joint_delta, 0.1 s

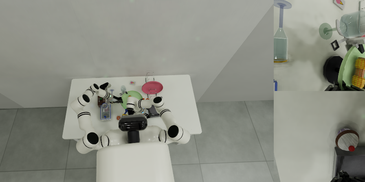R joints 78 117 27 55 -115 95 -17, 283 -156 66, 2 -49 -87, 100 5 -1, 4. L joints -76 -85 14 -41 -4 -51 17, 405 88 114, 0 -55 -84, 1 -84 55, 6. Camera -187 -10 1438, 46 -3 -89, -9 -100 -1

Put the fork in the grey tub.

R498499498501498499500496 L500500500500500500500494
